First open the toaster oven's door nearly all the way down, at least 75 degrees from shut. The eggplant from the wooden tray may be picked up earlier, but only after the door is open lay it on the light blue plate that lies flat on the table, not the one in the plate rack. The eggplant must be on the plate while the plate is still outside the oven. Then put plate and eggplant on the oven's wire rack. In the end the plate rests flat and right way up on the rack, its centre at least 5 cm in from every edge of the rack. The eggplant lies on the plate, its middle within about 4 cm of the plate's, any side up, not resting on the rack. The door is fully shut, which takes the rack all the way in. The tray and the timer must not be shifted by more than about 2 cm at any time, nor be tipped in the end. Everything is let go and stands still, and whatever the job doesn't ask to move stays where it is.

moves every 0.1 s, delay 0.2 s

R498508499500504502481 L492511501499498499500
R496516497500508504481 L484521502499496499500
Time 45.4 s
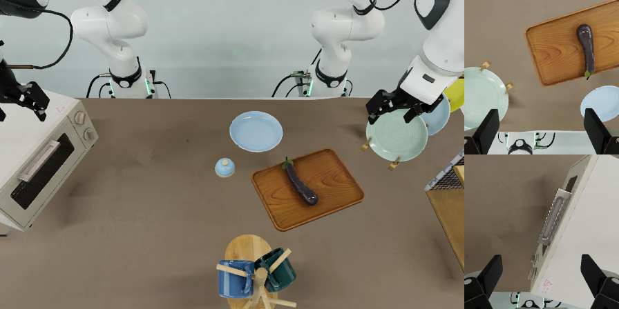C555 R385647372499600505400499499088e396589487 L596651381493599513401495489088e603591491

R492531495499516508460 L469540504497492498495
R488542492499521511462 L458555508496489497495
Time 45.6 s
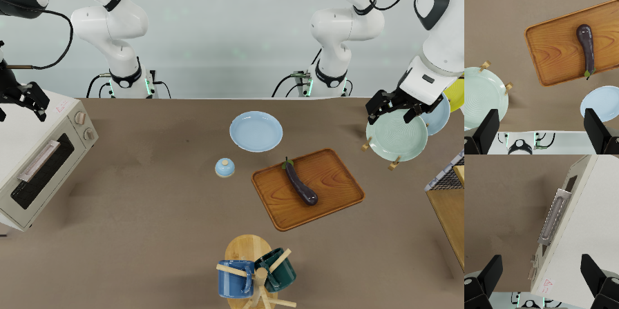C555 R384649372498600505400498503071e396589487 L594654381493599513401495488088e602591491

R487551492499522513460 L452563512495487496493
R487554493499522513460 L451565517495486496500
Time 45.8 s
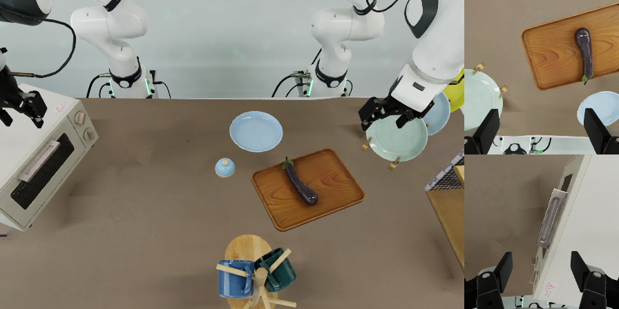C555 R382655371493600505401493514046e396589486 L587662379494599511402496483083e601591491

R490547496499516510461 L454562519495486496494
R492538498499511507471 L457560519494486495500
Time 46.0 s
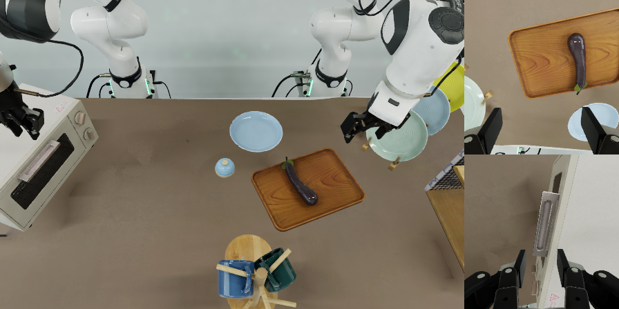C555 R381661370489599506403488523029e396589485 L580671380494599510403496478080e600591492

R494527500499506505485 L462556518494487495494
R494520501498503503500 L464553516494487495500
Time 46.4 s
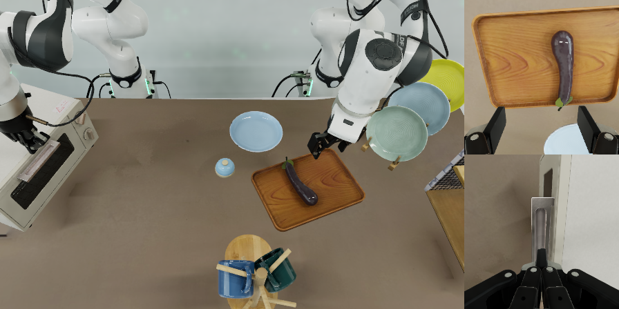C555 R379673369485599507406484531000e397590483 L564691384496600505407498464074e598591492

R496502502 L481531505496493496500
R496500501 L487524502497494497500
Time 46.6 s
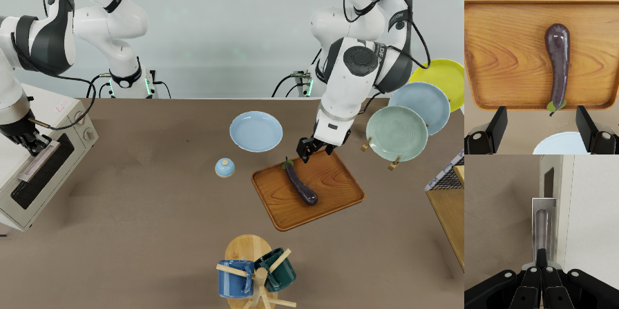C555 R379674369485599507406484531000e397590483 L560697386498600503409499459074e597591492

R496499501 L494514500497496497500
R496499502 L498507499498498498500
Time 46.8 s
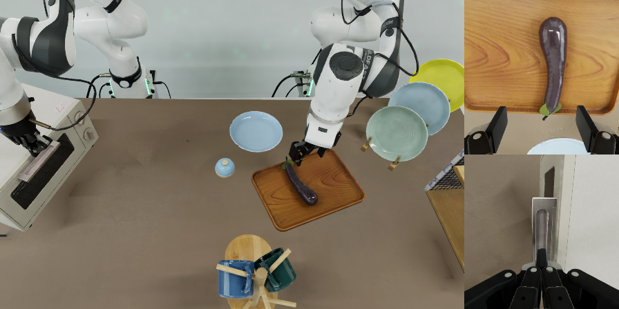C555 R379674369485599507406484531000e397590483 L557700386499600502410500457074e596591491

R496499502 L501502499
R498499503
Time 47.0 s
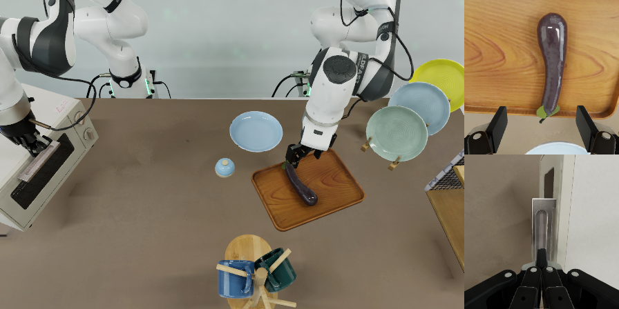C555 R379674369484599506407483531000e397590483 L557702386499600502410500456074e596592490

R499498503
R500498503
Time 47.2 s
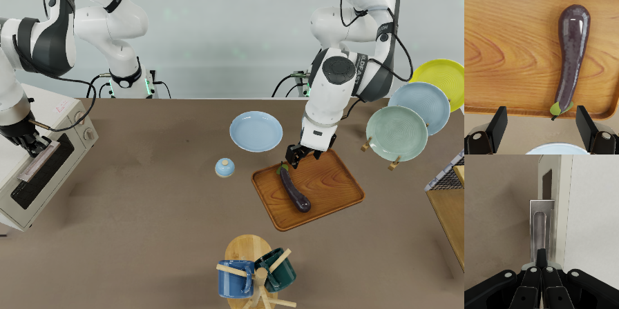C555 R378674369484599506407483532000e397590483 L557702386499600502410500456074e596592490

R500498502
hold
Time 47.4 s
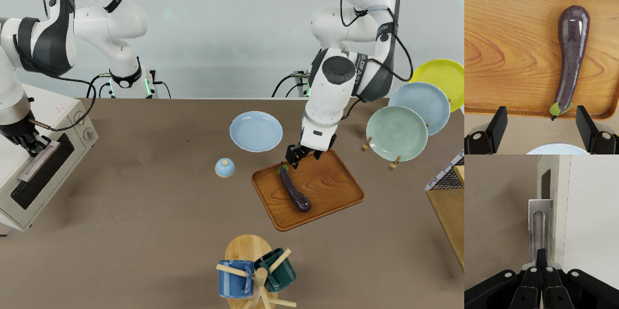C555 R378674369484599506407483532000e397590483 L557701386499600501410500456074e596592490

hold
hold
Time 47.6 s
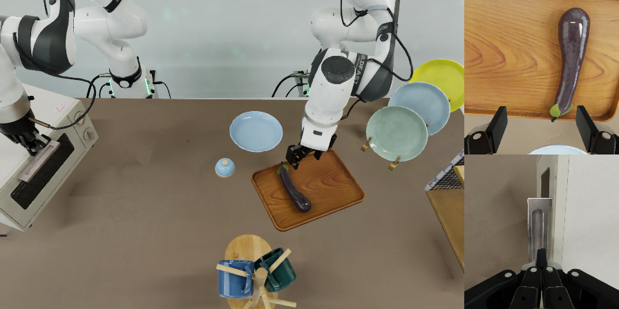C555 R378673370484599505407483532000e396590484 L557702386500600501410500456074e596592490

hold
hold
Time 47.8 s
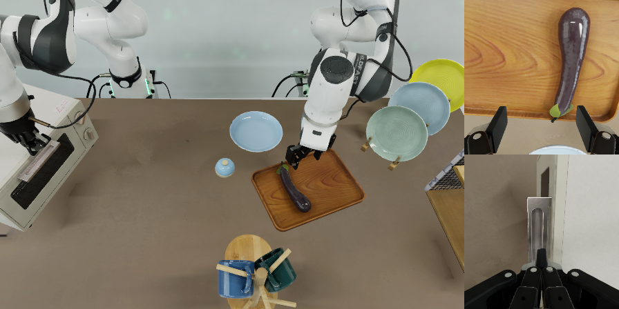C555 R378673370484599505407483532000e396589484 L557702386500600501410500456074e596592490

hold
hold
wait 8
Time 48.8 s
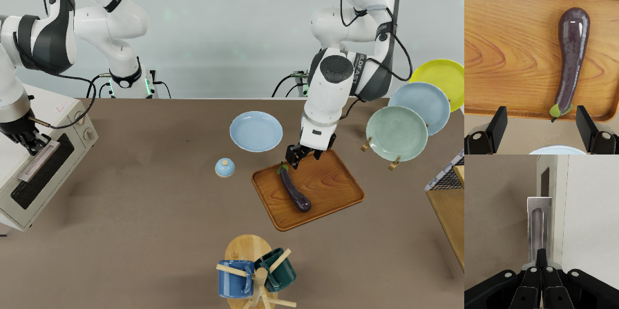C555 R378673370484599506407483532000e396589484 L557702386500600500410500456074e596592491

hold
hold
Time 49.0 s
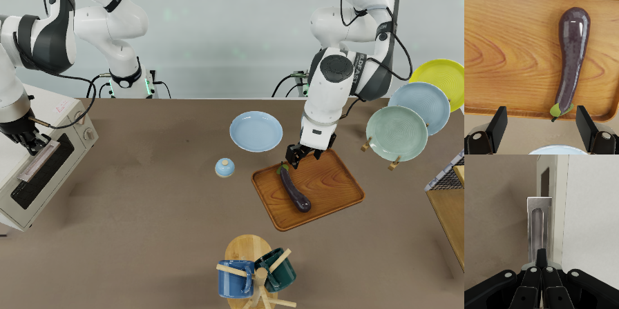C555 R378674370484599505407483532000e397590484 L557702386500600500410500456074e596592491

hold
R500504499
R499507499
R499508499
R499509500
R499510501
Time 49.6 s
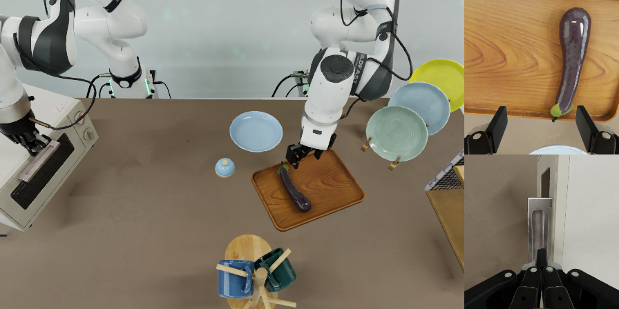C555 R378675369484599506407483532000e397590484 L557702386500600500410500456074e596591491

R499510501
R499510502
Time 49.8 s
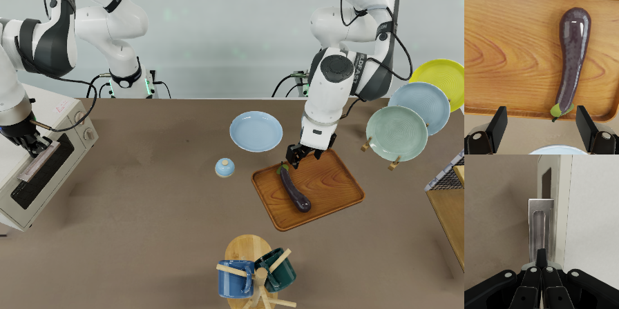C555 R378676369484599506407483532000e397590483 L557702386500600500410500456074e596591491

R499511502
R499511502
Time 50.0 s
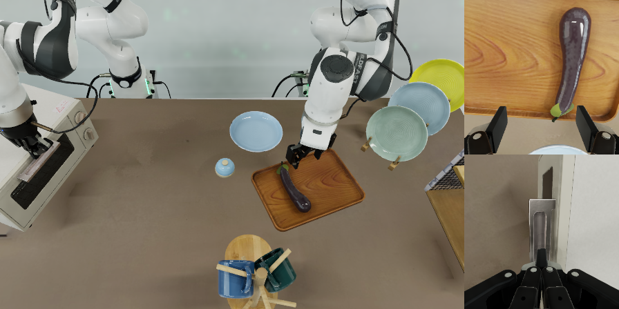C555 R379677369484599506407483531000e397590483 L557702386500600500410500456074e596591491

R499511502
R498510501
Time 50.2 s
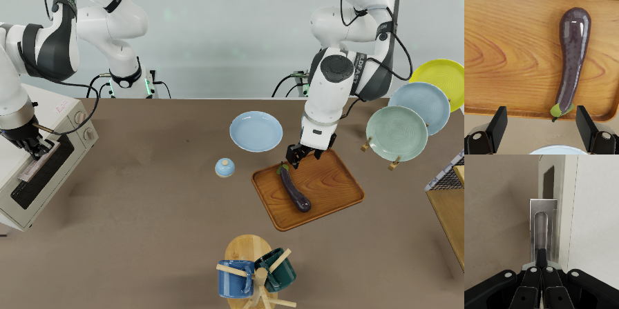C555 R379679369484599506407483531000e397590483 L557702386500600500410500456074e596591491

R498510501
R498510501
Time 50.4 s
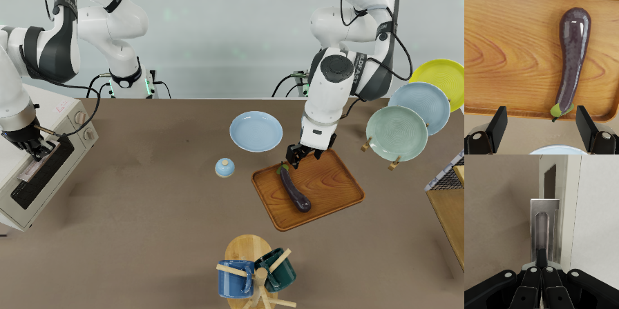C555 R379680369484599506407483531000e397590483 L557702386500600500410500456074e596591491

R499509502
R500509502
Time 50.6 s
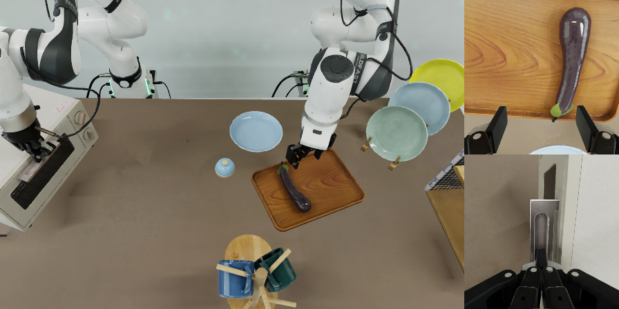C555 R378680369484598505407483532000e397590482 L557702386500600500410500456074e596592491

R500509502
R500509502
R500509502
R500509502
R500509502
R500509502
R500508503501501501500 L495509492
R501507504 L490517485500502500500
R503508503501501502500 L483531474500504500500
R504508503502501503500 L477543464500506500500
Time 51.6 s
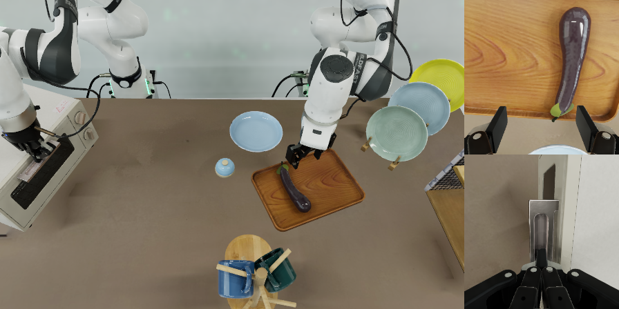C555 R378680369483598505407482532000e397590482 L557702386500600500410500456074e596592490

R508509502502500504500 L478551464501505500500
R511510501503500505500 L480555467501503501500
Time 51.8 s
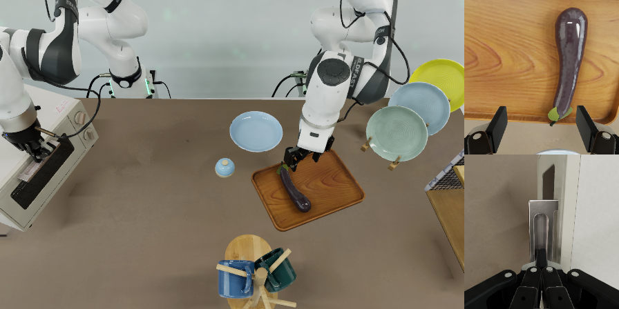C555 R378680369482598505407481532000e397590482 L555706383501600499409500459074e595593486

R514511500504500506500 L486548475
R515511499505501507500 L492539482
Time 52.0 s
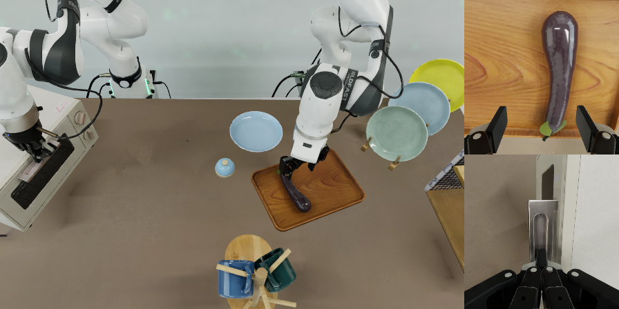C555 R379681369479598505408478532000e397590482 L552716379500600500408500461074e593597478

R516512499506501507500 L495526486
R517513498506501508500 L496517489
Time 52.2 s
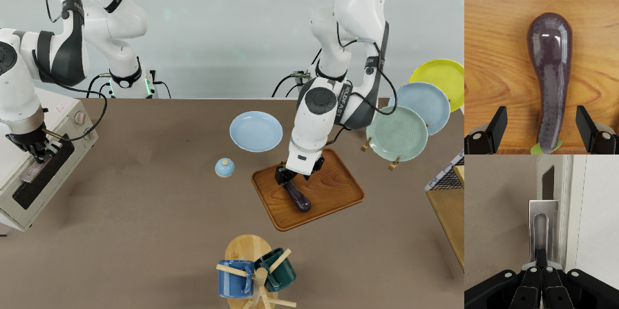C555 R380681368476597505408476532000e398590481 L551721378500600500408500462074e593598475

R518514498507501509500 L496509490
R519516498507502510500 L496505490
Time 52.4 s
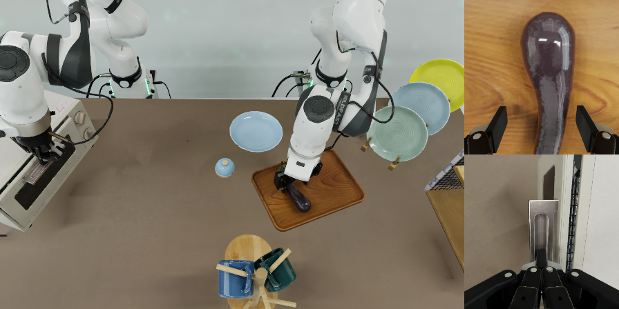C555 R383682367471595507410470531000e399591479 L551724378500600501408500462074e592600473

R521518497508502512500 L497504491500499500460
R522521496509502514500 L497504491500499500460
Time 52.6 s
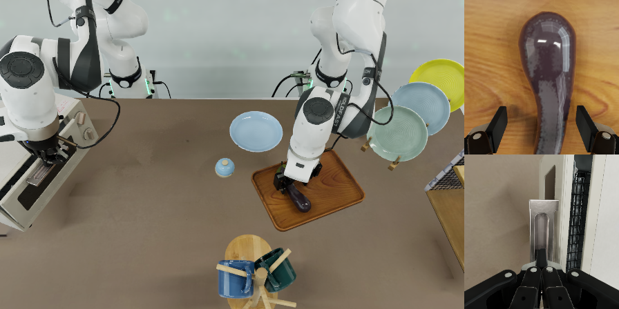C555 R386683366466594508411465531000e401592477 L551724378500600501407500462073e592600473

R524525496509502515500 L497504491500499500460
R525528495510502515500 L497504491500499500460
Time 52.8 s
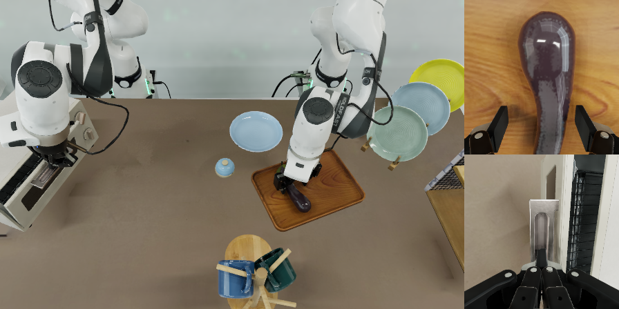C555 R389685365460591510414459530000e403594473 L551724377500600500408500462047e592600472

R524532495510502516500 L497504492500499500462
R522535495510503517500 L498504494500499500469
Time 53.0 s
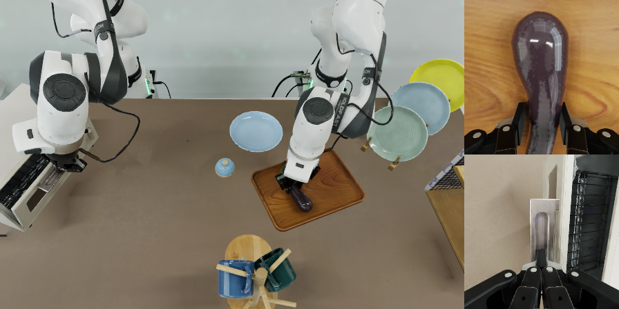C555 R393687364455588512416453529000e405595470 L551724377500600500408500462032e592600472

R519538496510503518500 L497490498500499500471
R516540497510503518500 L497477502500500500471
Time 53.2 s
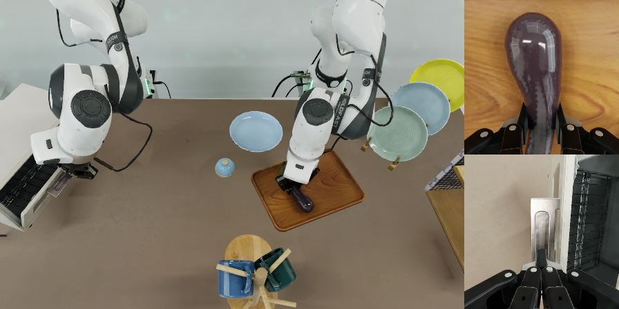C555 R397691363448584514420446527000e408599465 L551724376500600500408500461029e592600472

R512542498509503517500 L495455509501500499471
R508543499509503515500 L495436517
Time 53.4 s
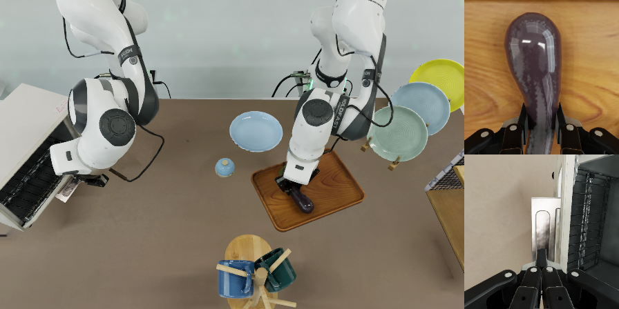C555 R402696362441579517425439526000e412603459 L550723375500600499408499461029e592600471

R503543501508503514500 L491430531
R498541502508504514500 L487431544
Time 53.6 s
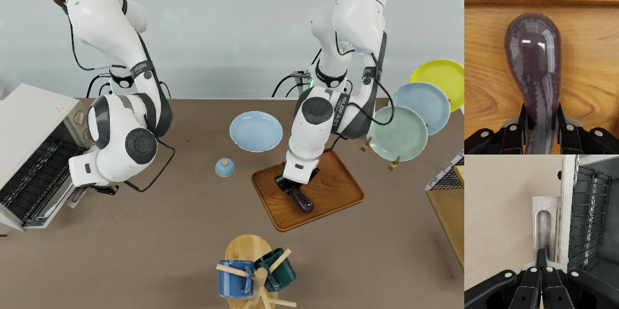C555 R405703361436575518429433524000e416608454 L549718374501600500408501461029e592599474

R493540503507504512500 L480449562501498502490
R489539504506504511500 L476467577501497502490
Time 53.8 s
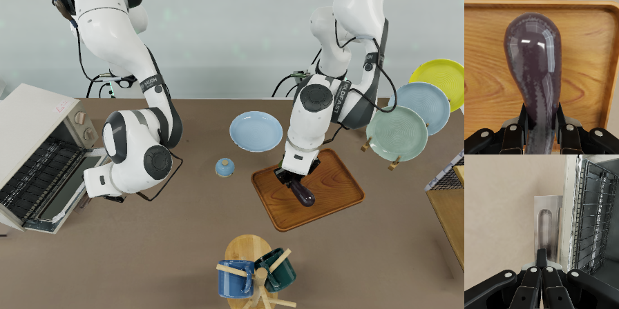C555 R407710360432571520433429522000e419613450 L547707377502600499408502461029e592597479

R486531505505503509500 L475485589501497502490
R484523505505503508500 L476495596501497502490
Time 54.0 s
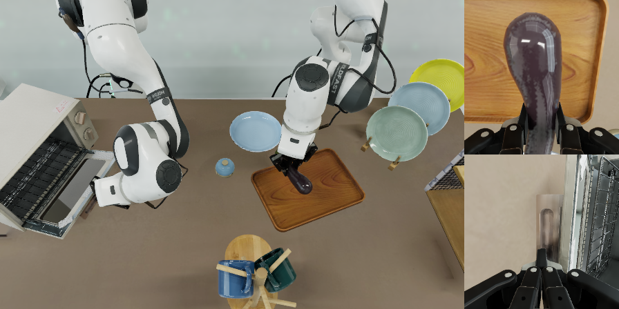C555 R409719360429567522436426521000e422619445 L541700386502600499408501460029e592593487

R484510505504502507500 L477500598501497502490
R484501505503502505500 L478502596500496502490
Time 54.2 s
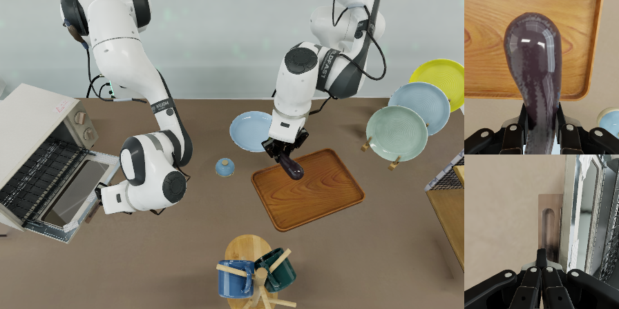C555 R408723360428566523438425521000e423622444 L537700395502600500409502460029e593591492

R485495505502502505500 L482508586499496502490
R485492505502502504500 L486514577499497502490
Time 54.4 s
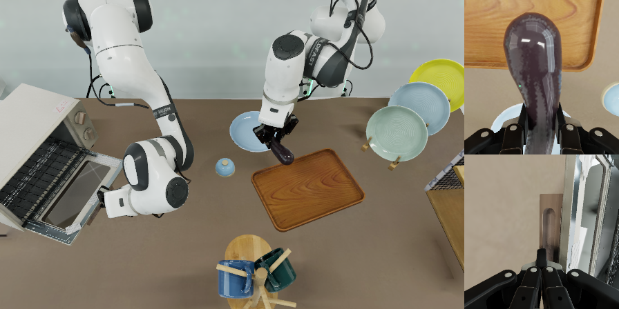C555 R408725360428565524438424520000e424623443 L530701411502600501409502458029e593590501

R485491504502502504500 L493522561499498502490
R485491505502502504500 L497528549
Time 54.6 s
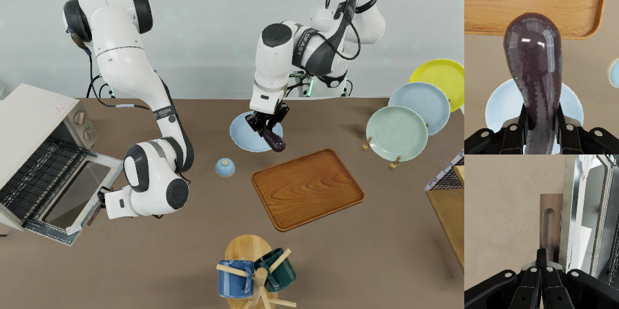C555 R408725360428565524439424520000e424624443 L527702419502600501409502458029e593589505

R485491505502502504500 L501529537
R485491505502502504500 L502528531
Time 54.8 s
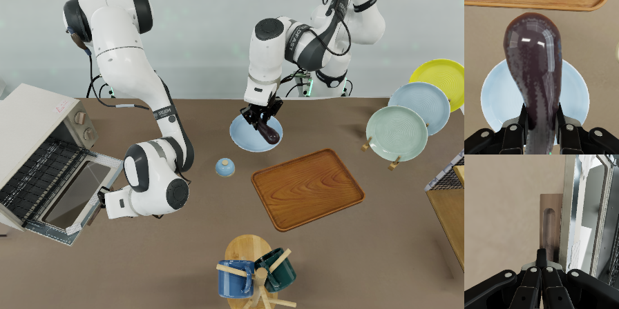C555 R408725360428565524439424520000e424624443 L525706426502600500409502458029e593589508

R485491505502502504500 L502523525
R485491505502502504500 L502518521
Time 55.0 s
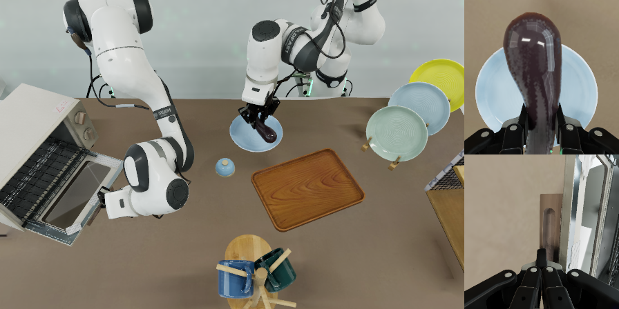C555 R408725360428565524439424520000e424624443 L524710429502600500409501458029e593589509

R485491505502502504500 L502512516
R485491505502502504500 L502508513
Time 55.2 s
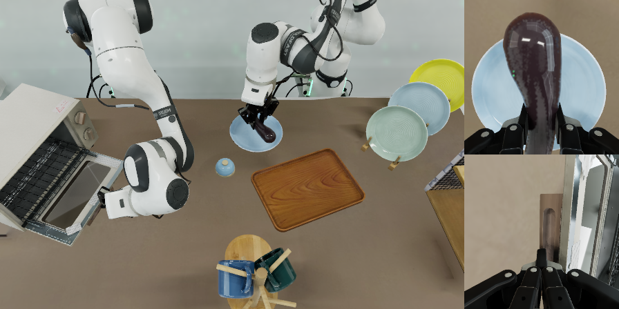C555 R408725360428565524439424520000e424624443 L524713431502600499409501458029e593589509

R485491505502502504500 L502505511
R485491505502502504500 L502504510
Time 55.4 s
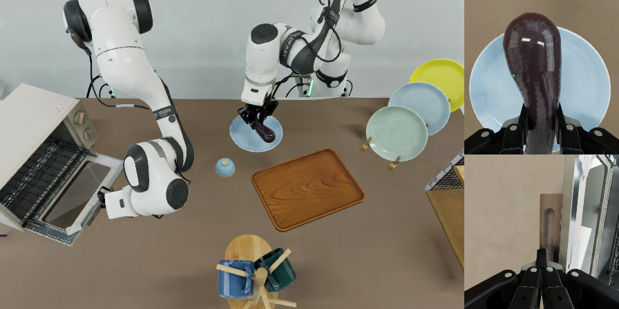C555 R408725360428565524439424520000e424624443 L524714432502600499409501458029e593589509

R485491505502502504500 L502504510
R485491505502502504500 L503504510
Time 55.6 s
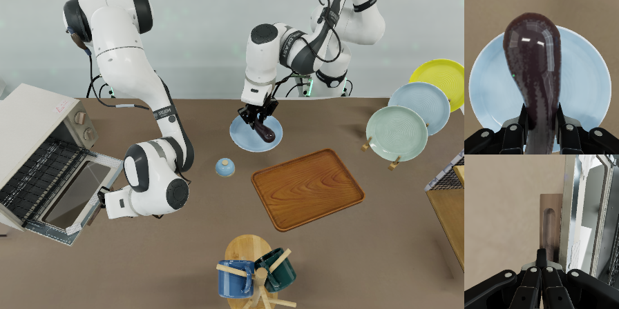C555 R408725360428565524439424520000e424624443 L524714432501600499410501457029e593589509

R485491505502502504500 L503503508
R485491505502502504500 L504501505
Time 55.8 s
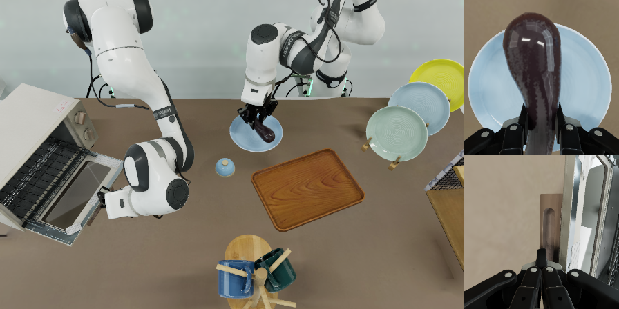C555 R408725360428565524439424520000e424624443 L524714433501600500410501457029e593589509

R485491505502502504500 L504498503
R485491505502502504500 L504496501
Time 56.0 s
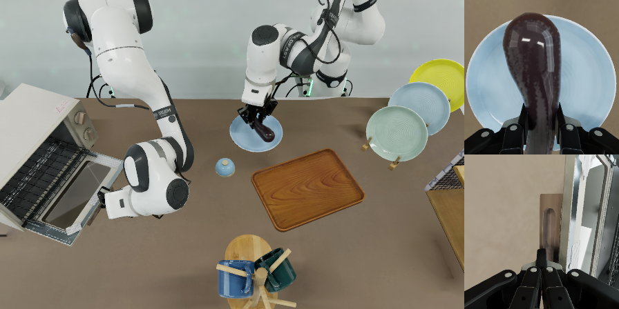C555 R408725360428565524439424520000e424624443 L524716434500600501410500456029e593589509

R485491505502502504500 L504495500
R485491505502502504500 L503496499
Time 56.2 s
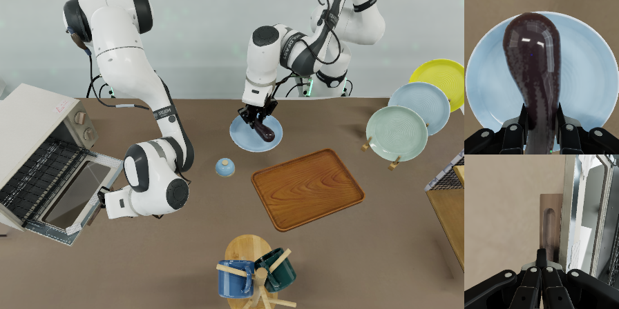C555 R408725360428565524439424520000e424624443 L524716435500600501410500456029e593589510

R485491505502502504500 L503497499
R485491505502502504500 L502499499
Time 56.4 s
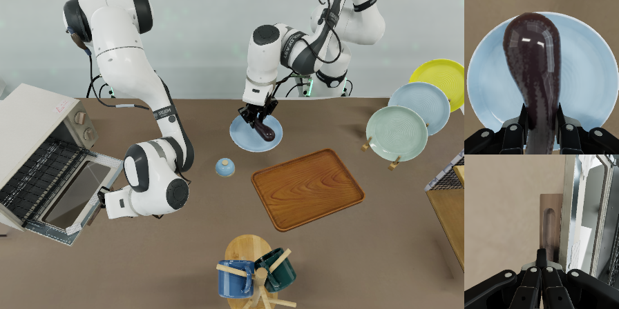C555 R408725360428565524439424520000e424624443 L524715435500600500410500456029e593589511

R485491505502502504500
R485491505502502504500
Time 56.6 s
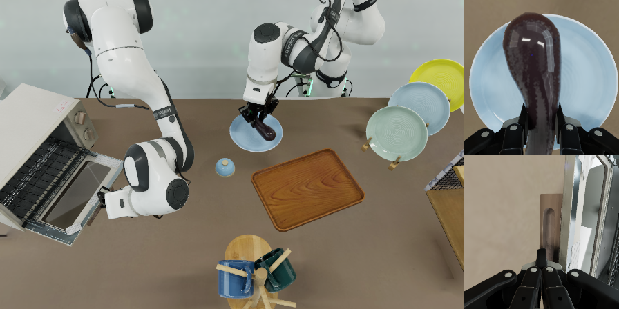C555 R408725360428565524439424520000e424624443 L525714434500600500410500456029e593589511

R485491505502502504500
R485491505502502504500
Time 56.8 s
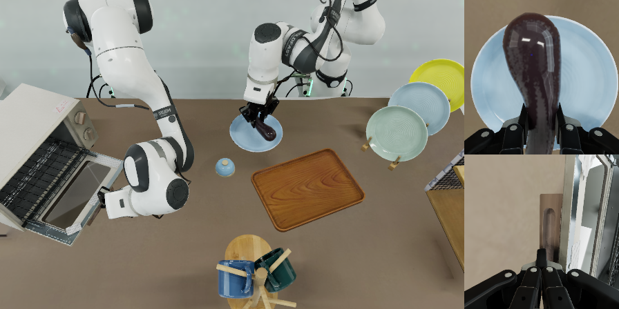C555 R408725360428565524439424520000e424624443 L525714434500600500410500456029e593589511

R485491505502502504500
R485491505502502504500 L499509500
R485491505502502504500 L499516500
R485491505502502504500 L499522500
R485491505502502504500 L498527498
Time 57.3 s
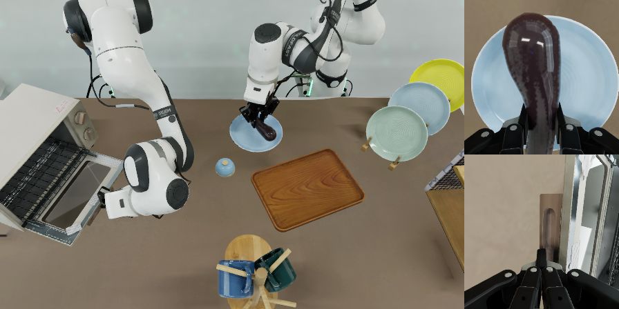C555 R408725360427565524439424520000e424624443 L526716435500600500410500457029e593589511

R485491505502502504500 L497526497
R485491505502502504500 L496523496
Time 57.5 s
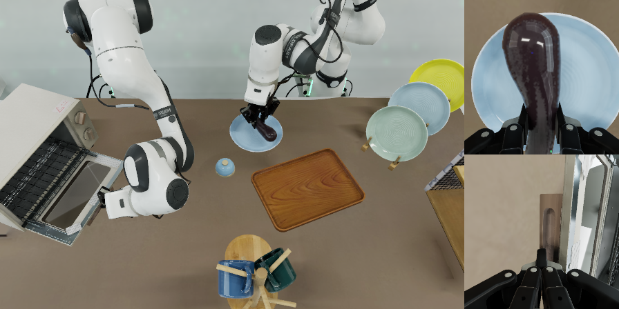C555 R408725360428565524439424520000e424624443 L526718435500600500410500457029e593589510

R485491505502502504500 L496516495
R485491505502502504500 L496511495
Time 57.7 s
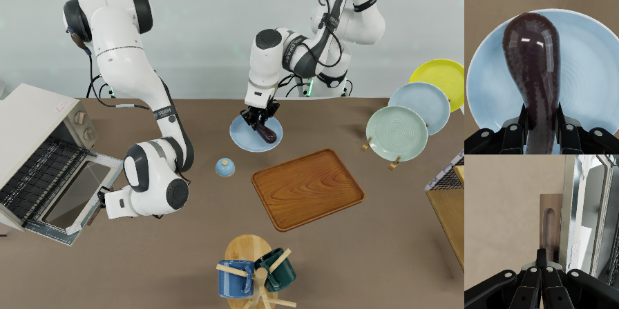C555 R408725360428565524439424520000e424624443 L526721436499600501410500456029e592589509

R492491502502502504500 L496507494499500499534
R500490499502502504500 L496506494499500499534
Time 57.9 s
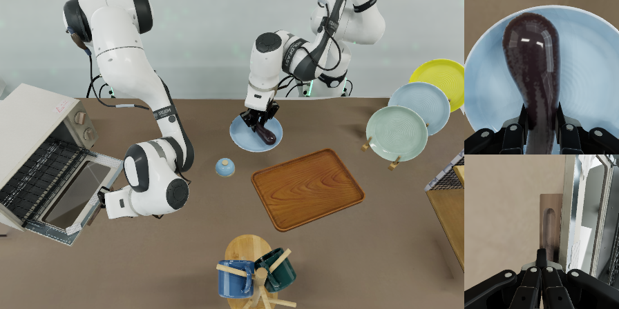C555 R408725360428565524439424520000e424624443 L526722436499600501410500456029e592589507

R513487494502502504500 L497506494499500499534
R527485490502502504500 L497506494499500499523
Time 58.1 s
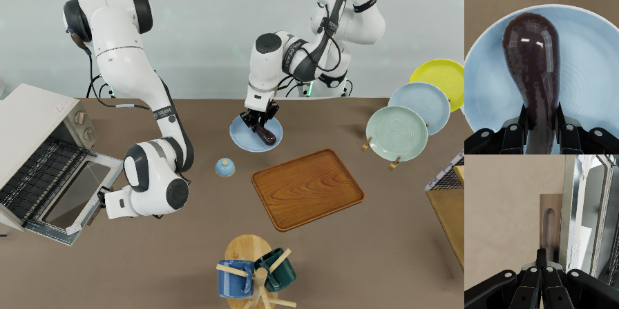C555 R408724360427564524439423521000e424624442 L526722436499600501410500456046e592589507

R531468489502501503500 L497490495499499499510
R530453491502501502500 L496474496
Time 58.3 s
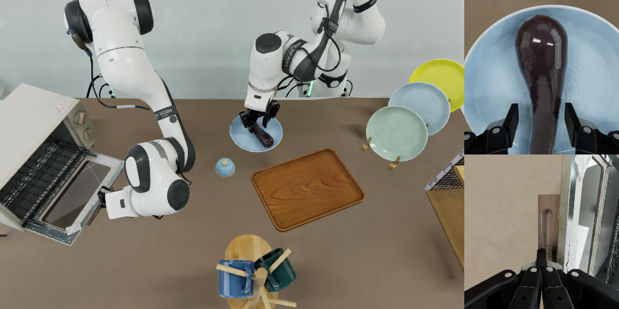C555 R410723359426563524440423521000e425625442 L526722435499600501410500457063e592589507

R529441497 L497446497
R527433503503501499500 L500423499
